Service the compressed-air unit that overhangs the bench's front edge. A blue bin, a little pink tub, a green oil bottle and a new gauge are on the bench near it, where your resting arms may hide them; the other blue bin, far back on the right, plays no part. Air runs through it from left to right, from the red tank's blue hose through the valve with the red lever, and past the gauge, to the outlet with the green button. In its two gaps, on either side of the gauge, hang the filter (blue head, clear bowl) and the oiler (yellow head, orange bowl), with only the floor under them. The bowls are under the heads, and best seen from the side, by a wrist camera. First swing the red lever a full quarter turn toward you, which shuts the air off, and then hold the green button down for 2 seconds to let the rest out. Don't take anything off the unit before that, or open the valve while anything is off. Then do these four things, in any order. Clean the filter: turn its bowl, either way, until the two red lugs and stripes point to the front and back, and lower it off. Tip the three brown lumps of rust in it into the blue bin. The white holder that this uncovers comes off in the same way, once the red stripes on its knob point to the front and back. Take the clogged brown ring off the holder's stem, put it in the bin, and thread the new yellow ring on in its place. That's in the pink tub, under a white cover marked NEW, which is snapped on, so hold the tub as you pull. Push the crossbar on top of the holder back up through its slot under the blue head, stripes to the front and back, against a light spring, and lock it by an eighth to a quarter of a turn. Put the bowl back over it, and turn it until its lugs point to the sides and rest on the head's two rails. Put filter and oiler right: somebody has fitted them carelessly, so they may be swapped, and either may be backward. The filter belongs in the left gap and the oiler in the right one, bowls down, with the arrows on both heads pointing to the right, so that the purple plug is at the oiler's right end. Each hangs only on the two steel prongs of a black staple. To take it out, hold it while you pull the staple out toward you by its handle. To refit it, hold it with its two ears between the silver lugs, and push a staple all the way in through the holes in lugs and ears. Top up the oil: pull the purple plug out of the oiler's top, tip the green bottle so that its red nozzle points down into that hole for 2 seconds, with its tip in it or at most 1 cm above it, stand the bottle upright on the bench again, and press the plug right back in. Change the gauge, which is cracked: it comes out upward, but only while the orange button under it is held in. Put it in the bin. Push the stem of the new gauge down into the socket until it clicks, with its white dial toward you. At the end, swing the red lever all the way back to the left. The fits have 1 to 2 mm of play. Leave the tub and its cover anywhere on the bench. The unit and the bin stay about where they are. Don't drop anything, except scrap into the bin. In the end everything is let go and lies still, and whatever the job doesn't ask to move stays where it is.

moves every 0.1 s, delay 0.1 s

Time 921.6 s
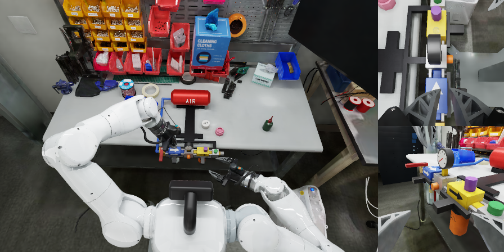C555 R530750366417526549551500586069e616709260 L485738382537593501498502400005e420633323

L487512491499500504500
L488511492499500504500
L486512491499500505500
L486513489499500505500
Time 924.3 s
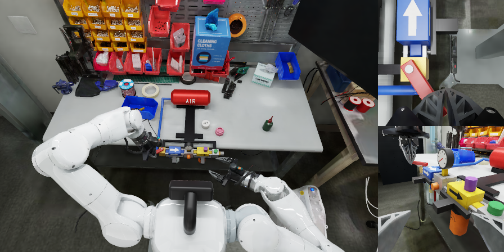C555 R530750366417526549551500586069e616709260 L459752378526597499497500400000e415635320

L489501516
L493501513
L497500507
L499500503
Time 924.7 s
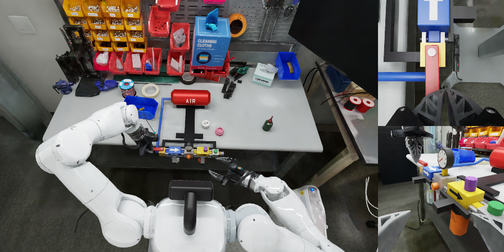C555 R530750366417526549551500586069e616709260 L455753383526597499498500400000e415636322

L502486496
L504472490
L504460493500500500530
L501456498501500500530
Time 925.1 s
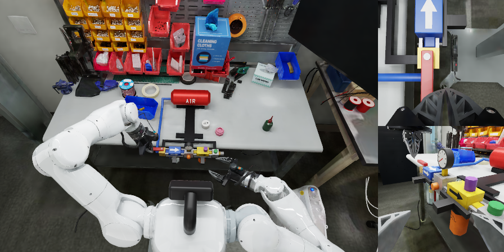C555 R530750366417526549551500586069e616709260 L456746381526597498498499400005e415634319

L500472503502500500520
L501489503
hold
hold
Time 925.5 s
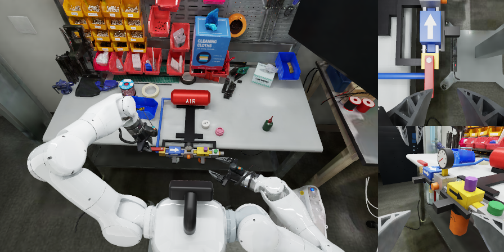C555 R530750366417526549551500586069e616709260 L456737381526597499498500400029e415632315

hold
hold
hold
hold
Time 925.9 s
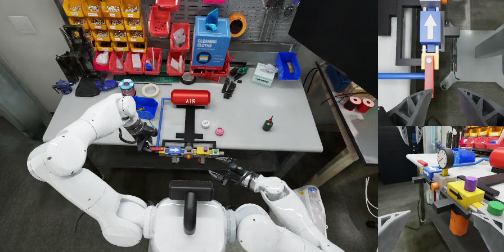C555 R530750366417526549551500586069e616709260 L456737381526597499498500400029e415632314

hold
hold
hold
hold
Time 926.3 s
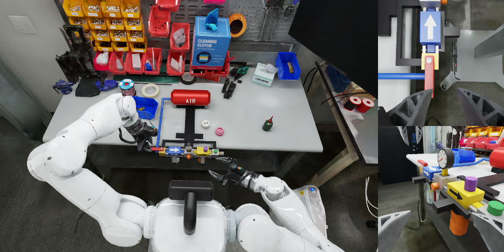C555 R530750366417526549551500586069e616709260 L456737381526597499498500400029e415632314

hold
hold
hold
hold
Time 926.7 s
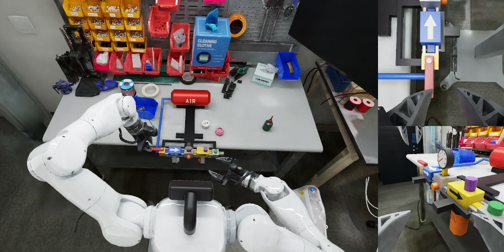C555 R530750366417526549551500586069e616709260 L456737381526597499498500400029e415632314

done
